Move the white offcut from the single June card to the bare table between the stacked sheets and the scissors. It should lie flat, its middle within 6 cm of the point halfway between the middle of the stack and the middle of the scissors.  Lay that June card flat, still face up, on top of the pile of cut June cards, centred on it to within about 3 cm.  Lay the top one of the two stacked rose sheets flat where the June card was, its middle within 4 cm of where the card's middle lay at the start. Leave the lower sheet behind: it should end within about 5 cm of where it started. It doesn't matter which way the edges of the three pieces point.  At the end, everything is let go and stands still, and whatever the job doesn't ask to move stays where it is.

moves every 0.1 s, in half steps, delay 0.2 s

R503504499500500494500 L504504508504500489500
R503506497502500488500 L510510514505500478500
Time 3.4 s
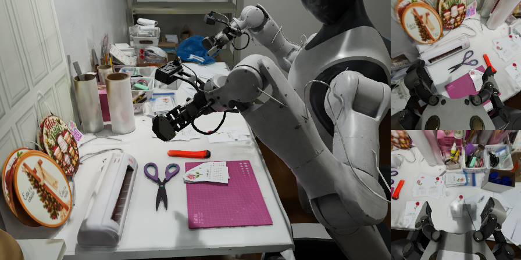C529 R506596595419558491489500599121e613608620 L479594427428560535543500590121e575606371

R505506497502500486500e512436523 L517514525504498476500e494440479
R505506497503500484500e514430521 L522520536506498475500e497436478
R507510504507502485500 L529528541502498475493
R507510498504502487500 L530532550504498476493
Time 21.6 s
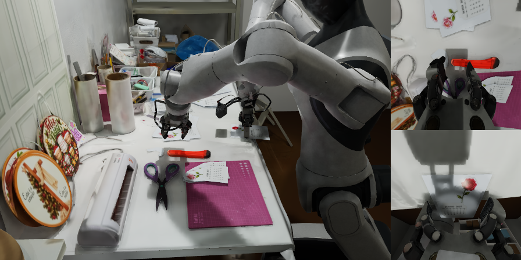C529 R550659529501600501512498599120e570535578 L480641492490590543598517487046e538545415

R495484496e512476481
R494484498
R495486496
R497492497
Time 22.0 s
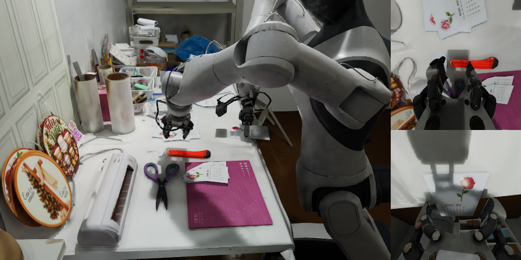C529 R550657529500600501512499599120e571533576 L481641492490590543598517487046e538546414

R497494497
R495496496
R495496496
R495496496
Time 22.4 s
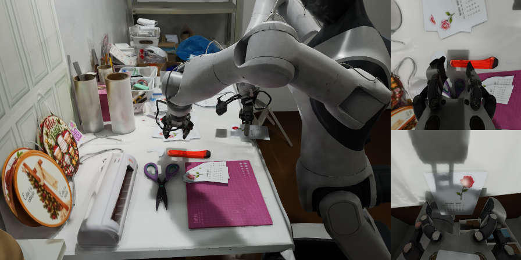C529 R550656529500600501512499599120e572533577 L481641492490590543598517487046e538546413

R495496496
R495496496
R496498499
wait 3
R503490503485498495492 L508498501506514508500
R509480505472496489492 L518498502509528518500
R517476512466500487487 L524498504511532518493
R523478514464502488491 L525496506511532518493
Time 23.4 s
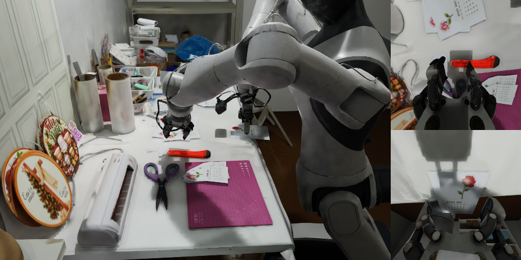C529 R550653529505599488509511599112e577534585 L483641492488587548593526475045e539546410

R530480516463504490486 L524498504510530520493
R535482516463504492490 L526498504510530520500
R539486515461504496485e577550592 L526498504510528520495e511522459
R539488515463504498490e586560591 L526498504510528522500e511524459
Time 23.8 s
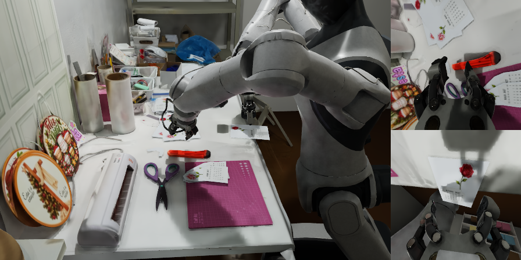C529 R555649532511593466511533594097e587538599 L487640493487582556582540459037e541549403

R542490512460506502486 L528498505512528523494
R542492514460506506490 L526498504510528522500
R540496513461506509485 L527500502509526524495
R534498511462504513490 L525502502508526526500
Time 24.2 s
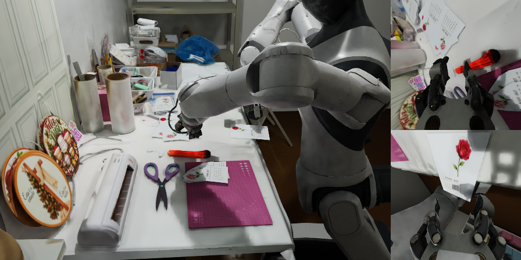C529 R564647536508581442511557582080e604549614 L491638494485575564563557447031e543552396

R529502509465504516487 L527502500509526524495
R524506512467504517491 L525500500508524526500
R517516514469502517487 L525502500508522526494
R509526518470502520491 L527502500508524526500
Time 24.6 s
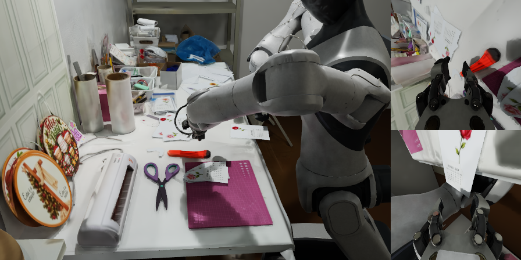C529 R570648539498562421502579562061e619558620 L497637496483566573535573442025e546554391

R508528515470500520487 L521502500508522528500
R508530513473500519491 L517502499508520528500e509522478
R499534496484502510493 L511504499503512516500e505518485
R493536477 L504504499
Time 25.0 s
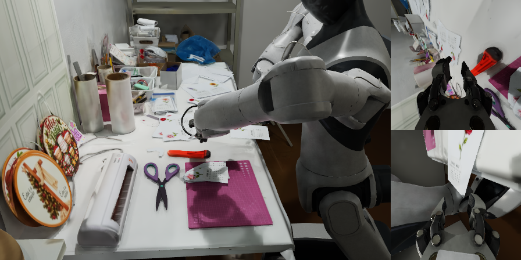C529 R571653541491545411489588546047e622567623 L501637496482559579511581442022e548556388

R492518472496500501494
R494506479497500501495
R497502491500500500481
R500498494498500499483
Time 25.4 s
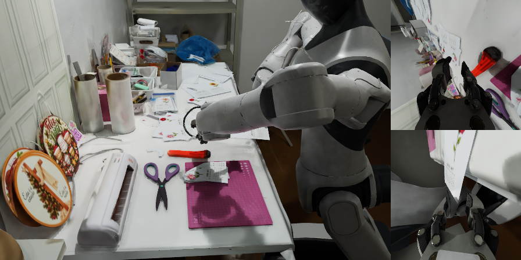C529 R570657538490544411489589545038e623575624 L501637496483558579510581442022e548557387

R502498494498500499466
R501498496500500500474
R503496499500500500488
R503494499
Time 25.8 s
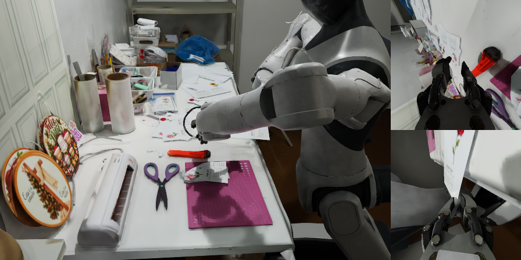C529 R570657537490543410489589544003e623575624 L501637496483558579510581442022e548557387

R497476503
R494458506
R486456510
R482464511
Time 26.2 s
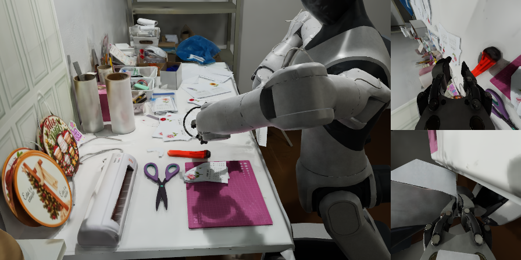C529 R569653538489543410490589544002e623572624 L501637496483558579510581442022e548557387

R482470511e487470494
R484476510e487472494
R493488508
R494492506
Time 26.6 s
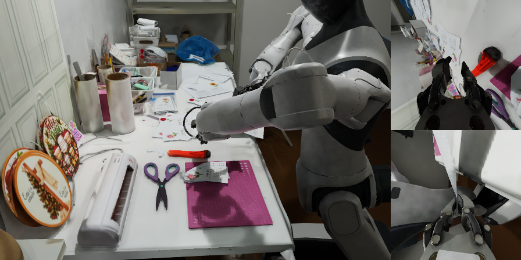C529 R565646540489543410489589544002e621565623 L501637496483558579510581442022e548557387

R492490506
R490490505
R492490506
R492492506
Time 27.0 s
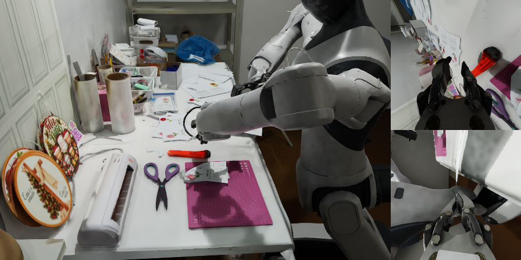C529 R564644540490543410489589544002e621563622 L501637496483558579510581442022e548557387

R491492508
R492492506
R494496504
hold
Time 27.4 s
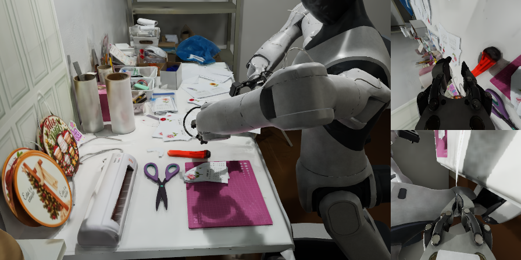C529 R563642541490543410489589544002e621563622 L501637496483558579510581442022e548557387

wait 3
R489498515501502498499 L499502504
R476498528499506496499 L499506510
R462498545501510496499 L499510515
R457498553501510496499 L498512518
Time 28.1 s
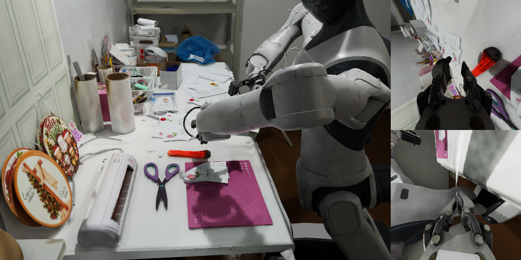C529 R560642544489543411491589544002e621563622 L501637497483558579510581442022e548558388

R459498550501510496499 L497510516
R459498548499512496499 L499510516500500500495
R458496552499512496499 L499512516500500500495
R456498551499510496499e489508503 L499512516
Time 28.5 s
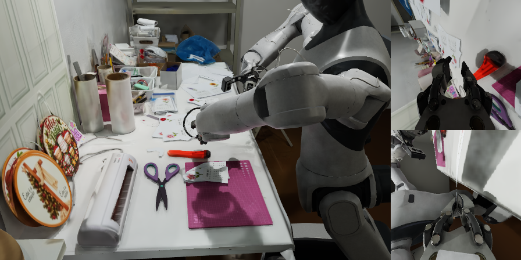C529 R552641554484544412498589545002e620564622 L501639500482558579510581442020e545558390

R456498553499510496499e486512504 L496512518
R457500555499512496499 L498512520
R458500552499512496499 L498512518
R458498552499512496499 L499512516
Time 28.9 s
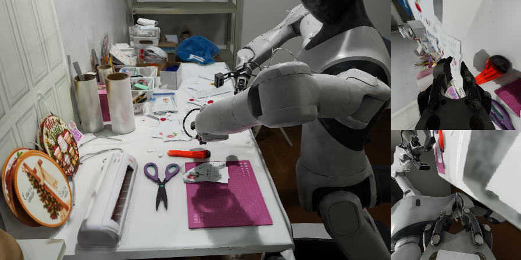C529 R543640566478544413504589545002e618566623 L500642503482558579510581442017e542559393

R455498555499512496499 L498512518
R456498551499510496499 L498512518
R458500552499512496499 L498512518500500500495
R457502555500512494499 L498512518500500500495
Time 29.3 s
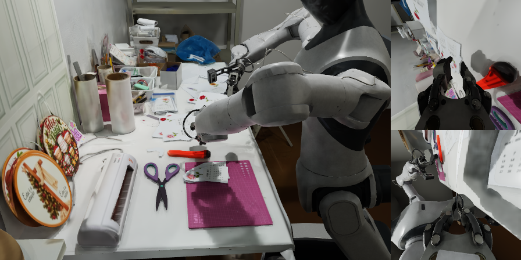C529 R533639576473545415510589544002e616570624 L500644506483558579510581442017e540561396

R459502554500510494499 L499510516
R471512558502508494499 L498510514
R482522563502508494499 L498510514
R490518545501506496499 L499506510
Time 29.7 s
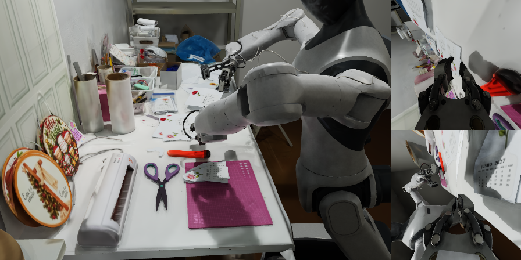C529 R525638587468545417517589542002e610571623 L500647509483558579510581442013e538562399

R504526533 L501506509
R514534534 L499506508
R514542530 L501508511
R509542518 L499508510
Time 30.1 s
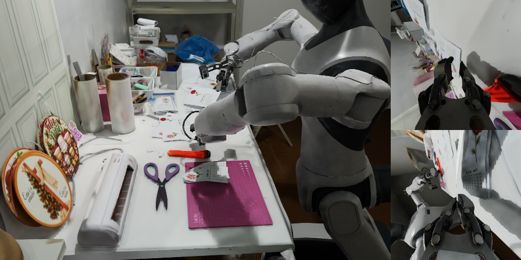C529 R525644597467546418519589542002e605572623 L500648511483559579510581442013e537563401

R506538508 L501508509
R508542509 L501508509
R509532505e496516501 L501506509
R510520503e501512503 L501506509
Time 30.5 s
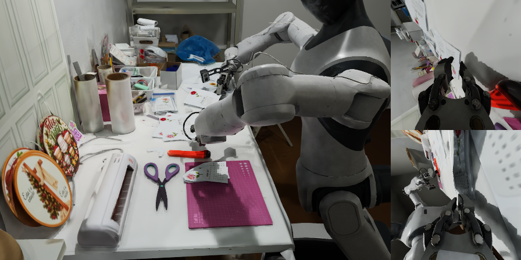C529 R525649598466545417518589541003e603574623 L500650512483558579510581442013e536564402

R508512502 L500504506e498510499
R508510502 L499502504e499510497
R509508505501500498514
R508508509501500498511
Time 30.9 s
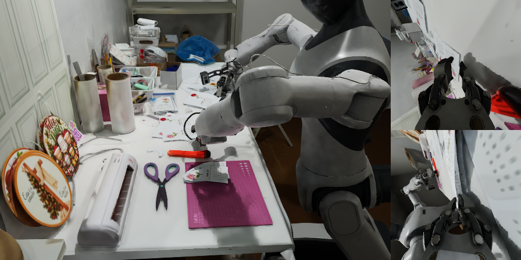C529 R525650598466545417518589542004e602576623 L501651514483558579510581442013e535565403

R512502521501500498507
R515500530
R512480533
R512462529
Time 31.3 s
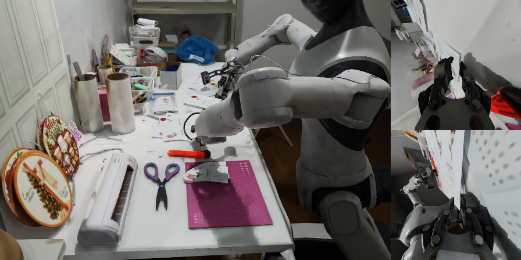C529 R528650602468546417519589542013e603576623 L500651514483558579510581442013e535565403

R505472518
R502474513506502500526
R505472510512500495526
R500464506509500499515
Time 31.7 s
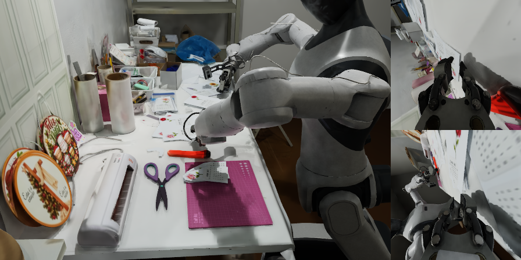C529 R530645606468549419521587544023e606575624 L500651514483558579510581442013e535565403

R501470504506500500500e528498503
R501484503e520502502
R500486500504500501517
R502488501505500497517
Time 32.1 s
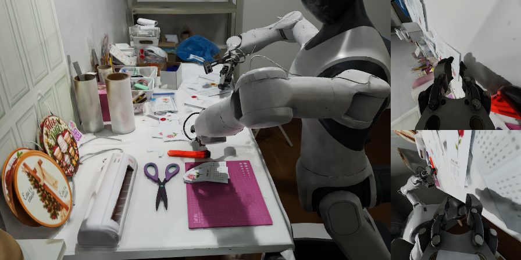C529 R530640608469554422522584549038e611573624 L500651514483558579510581442013e535565403

R501486503504500499510
R501488503504500499500
R502490501505500497500
R503490499
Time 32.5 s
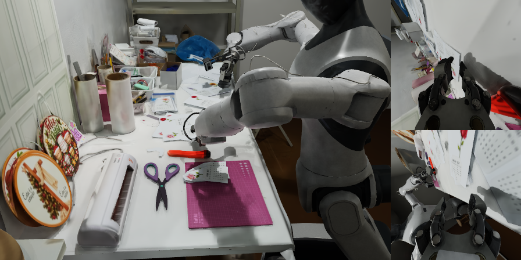C529 R530637609469557424523582553054e613573624 L500651514483558579510581442013e535565403

R503490499503500499500
R503496499e501488498
Re496488499
hold
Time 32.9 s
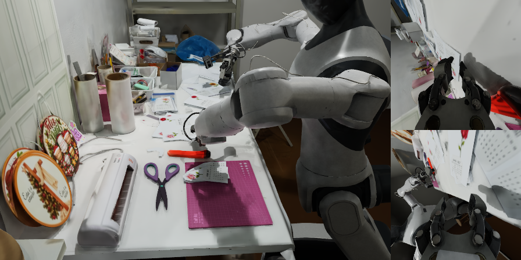C529 R530635609470559425524580554054e614572624 L500651514483558579510581442013e535565403

hold
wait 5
L499510504
L498520508
L499522508
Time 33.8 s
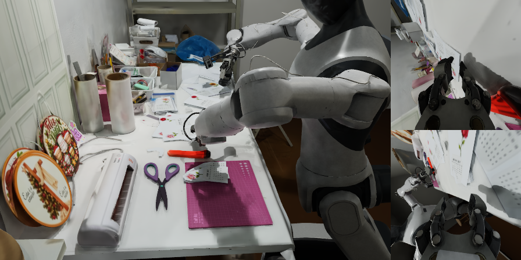C529 R530635609470560425524580554054e614571624 L500652514482558579510581442013e535566404

L500518506
L501514504
L503514505
L501510511
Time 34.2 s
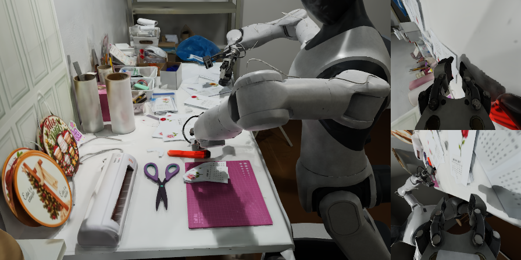C529 R530635609470560425524580554054e614571624 L499655515482558579510581442013e534568405

L500508513
L501508515
L500508519
L501508517
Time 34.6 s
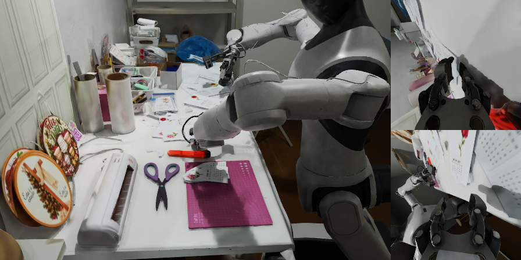C529 R530635609470560425524580554054e614571624 L499655517482558580509582443012e533569407

L503506511
L503506505
L504506501
L504506499499500497488
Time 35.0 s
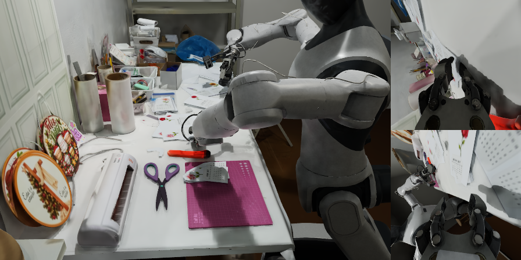C529 R530635609470560425524580554054e614571624 L498655520482558580509582443012e532569409

L504506499499500497488
hold
L502500501
L502488501
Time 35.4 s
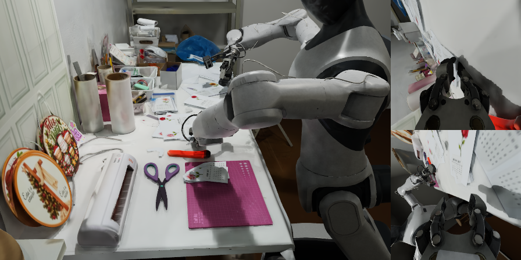C529 R530635609470560425524580554054e614571624 L498656520483558579510581443003e532569409

L502478501
L501470503
L497468501
L497478501
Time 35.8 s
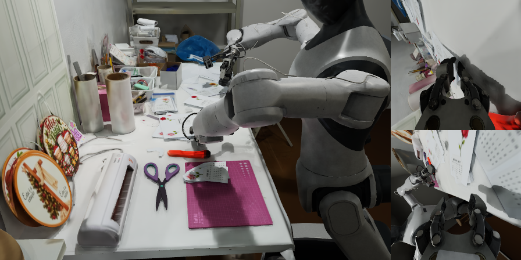C529 R530635609470560425524580554054e614571624 L499653520483559579511581442003e532568409

L498488499
L500496500
hold
hold
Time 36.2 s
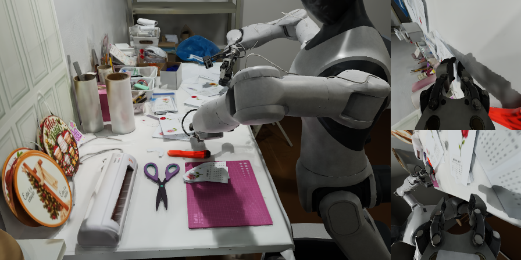C529 R530635609470560425524580554054e614571624 L499650520483559579510581442003e533566408

L500496500
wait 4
L517498493500504500497
L532498485500506500497
L550498476500510500497
L562498470500512500497
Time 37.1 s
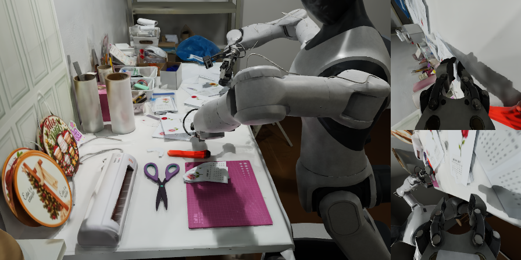C529 R530635609470560425524580554054e614571624 L502650519485558580509581442003e534565406

L543498478500508500497
L543498478500508500497
L557498474499512502497
L547502477500508500497
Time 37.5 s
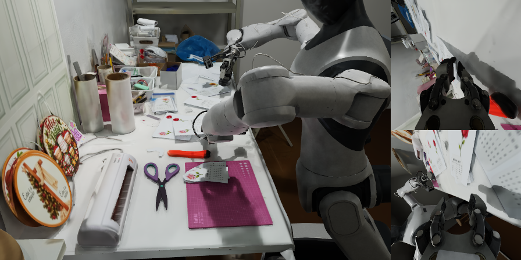C529 R530635609470560425524580554054e614571624 L512649514490558581504581442003e537564400

L545500479500508500497e517508468
L557502472500510500497e522508463
L547500479501508498497
L547504479501508498497
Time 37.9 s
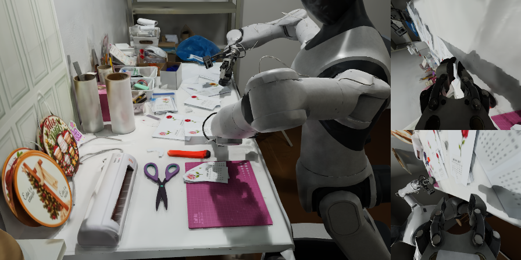C529 R530635609470560425524580554054e614571624 L525649509497558581500581442003e541564394

L557504474500512500497
L547506477498510499497
L540508481500508500497
L545516479500508500497
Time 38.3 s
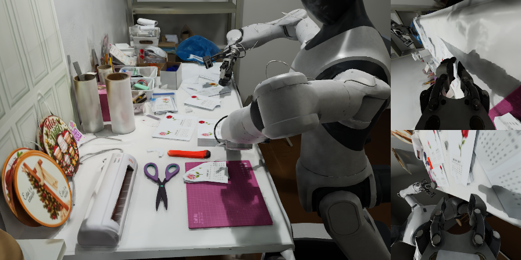C529 R530635609470560425524580554054e614571624 L534650505502558581496581442003e543564390

L535524484
L518526491
L508516496e499516496
L503508499e501510496
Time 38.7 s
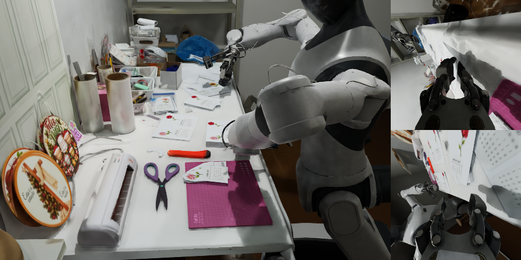C529 R530635609470560425524580554054e614571624 L540653502505558581494581442003e545565388

hold
hold
L499500496500502500514
L500498494500502500509
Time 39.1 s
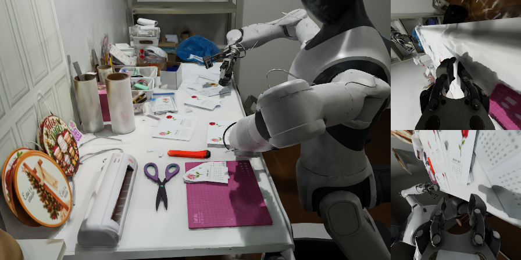C529 R530635609470560425524580554054e614571624 L540654502505558581494581442003e545566387

L497494484500500500506
L496492473
L497478470
L497464472
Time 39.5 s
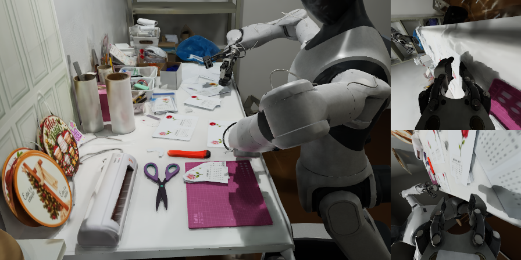C529 R530635609470560425524580554054e614571624 L540653499506558581494581442012e548565384

L496450473499498502513
L495444475499498502513
L496442480502500501529
L495446482502500501523e554510463
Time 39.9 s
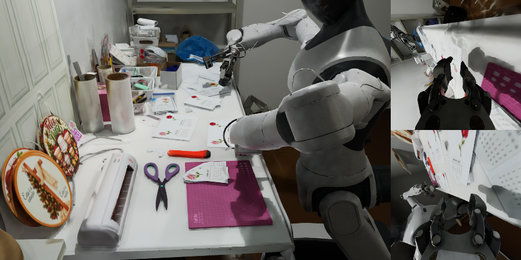C529 R530635609470560425524580554054e614571624 L540644493506559581494581441023e557564377

L497456484501500503527e546514469
L495462488503500503516
L497480495502500501509
L498494499
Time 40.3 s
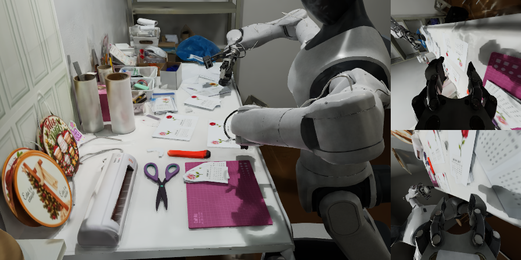C529 R530635609470560425524580554054e614571624 L540635489506558581493581442058e565564371

hold
hold
hold
hold
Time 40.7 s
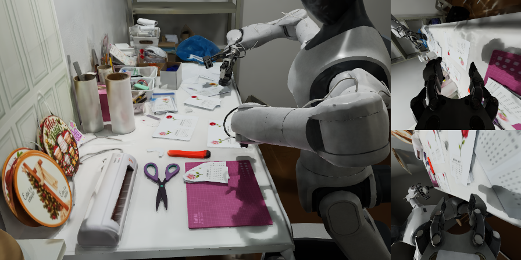C529 R530635609470560425524580554054e614571624 L539634489506558581494581442059e567565370

hold
hold
hold
hold
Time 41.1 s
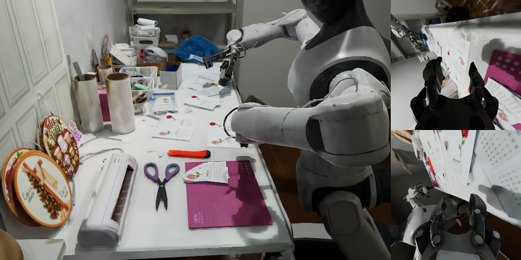C529 R530635609470560425524580554054e614571624 L539634489506558581494582442059e567565370

hold
hold
hold
hold
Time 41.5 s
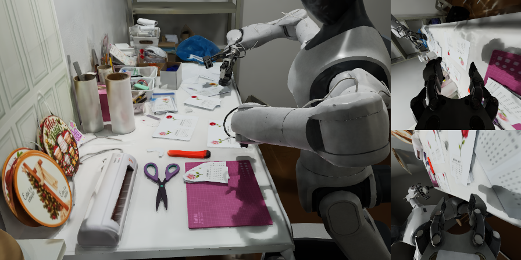C529 R530635609470560425524580554054e614571624 L539634489506558581494581442059e567565370

done
